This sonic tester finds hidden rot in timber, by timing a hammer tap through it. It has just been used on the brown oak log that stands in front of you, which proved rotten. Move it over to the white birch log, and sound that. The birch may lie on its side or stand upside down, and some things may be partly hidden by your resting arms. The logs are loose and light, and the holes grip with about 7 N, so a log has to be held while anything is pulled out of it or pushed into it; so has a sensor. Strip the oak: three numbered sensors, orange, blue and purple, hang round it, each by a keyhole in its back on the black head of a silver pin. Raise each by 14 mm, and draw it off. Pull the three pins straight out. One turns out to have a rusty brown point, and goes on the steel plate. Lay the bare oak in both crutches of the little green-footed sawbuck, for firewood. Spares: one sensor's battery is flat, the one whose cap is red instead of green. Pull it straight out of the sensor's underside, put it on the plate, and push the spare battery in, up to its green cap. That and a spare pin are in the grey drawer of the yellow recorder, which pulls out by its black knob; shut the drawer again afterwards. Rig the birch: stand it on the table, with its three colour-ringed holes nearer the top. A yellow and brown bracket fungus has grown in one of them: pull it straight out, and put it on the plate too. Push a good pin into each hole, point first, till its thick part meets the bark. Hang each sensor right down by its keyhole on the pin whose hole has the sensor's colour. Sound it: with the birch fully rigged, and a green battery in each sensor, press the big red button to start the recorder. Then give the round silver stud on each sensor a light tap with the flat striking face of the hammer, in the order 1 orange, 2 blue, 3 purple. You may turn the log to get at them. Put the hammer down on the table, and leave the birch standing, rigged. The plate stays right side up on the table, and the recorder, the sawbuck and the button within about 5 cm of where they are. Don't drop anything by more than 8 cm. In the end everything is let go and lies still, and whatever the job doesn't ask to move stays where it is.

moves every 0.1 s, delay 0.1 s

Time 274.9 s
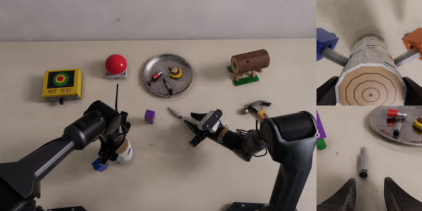C565 R531714336432543559566501575031 L473692304499600500533501594070

R492501505 L500501502
R491500506 L500502501
R493499504 L500502501
R495499503 L500501502
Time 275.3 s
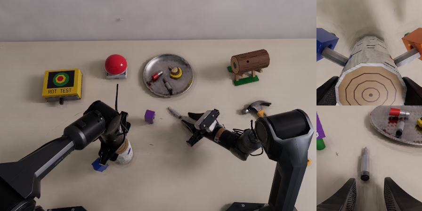C565 R529715338432543559566501575031 L473692304499600500533501594070

R495499502 L500501502
R496498502 L500501502
R497498501 L500501502
R498498500 L500501501
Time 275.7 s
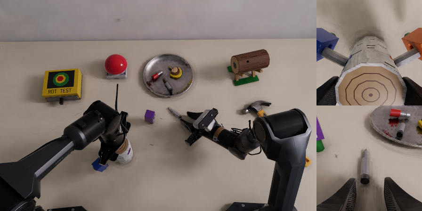C565 R529715338432543559566501575031 L473692304499600500533501594070

R498499500 L500501502
R498499500 L500501502
R498498500 L500502502
R498498500 L500501501
R499498500
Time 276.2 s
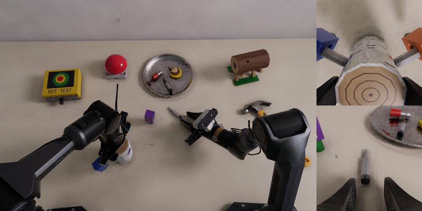C565 R528715338432543559566501575031 L473692304499600500533501594070

L500501502
L500502502
L500501502
L500501501
L500501501
R495503503 L500501502
R490506506 L500501502
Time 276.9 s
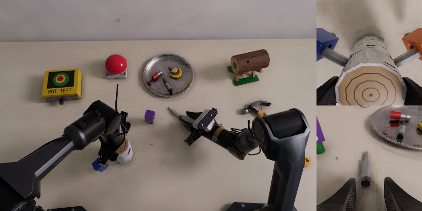C565 R528715339432542560566501575031 L473692304499600500533501594070

R485510510 L500501502
R482512513 L500501501
R485511512 L500501502
R488510509 L500501502
